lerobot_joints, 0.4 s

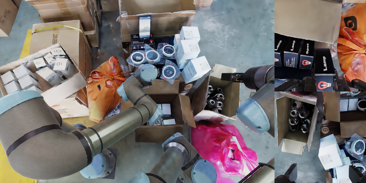R joints 44 -127 110 -96 -71 -41, 375 -323 726, 48 -3 -87, 1 100 -3, 88. L joints 43 -88 124 -142 -61 -59, 530 79 465, 51 17 -84, -31 95 0, 27. Camera 49 55 1268, 40 3 -92, 8 -100 1
{"right_j1.pos": 43.6, "right_j2.pos": -126.7, "right_j3.pos": 109.9, "right_j4.pos": -96.4, "right_j5.pos": -71.3, "right_j6.pos": -41.4, "right_grip.pos": 100, "left_j1.pos": 43.5, "left_j2.pos": -88.1, "left_j3.pos": 124.0, "left_j4.pos": -142.2, "left_j5.pos": -60.9, "left_j6.pos": -59.0, "left_grip.pos": 31}

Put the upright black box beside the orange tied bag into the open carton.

{"right_j1.pos": 43.6, "right_j2.pos": -126.7, "right_j3.pos": 109.9, "right_j4.pos": -96.4, "right_j5.pos": -71.3, "right_j6.pos": -41.4, "right_grip.pos": 100, "left_j1.pos": 42.5, "left_j2.pos": -94.5, "left_j3.pos": 119.0, "left_j4.pos": -126.9, "left_j5.pos": -66.8, "left_j6.pos": -61.8, "left_grip.pos": 31}
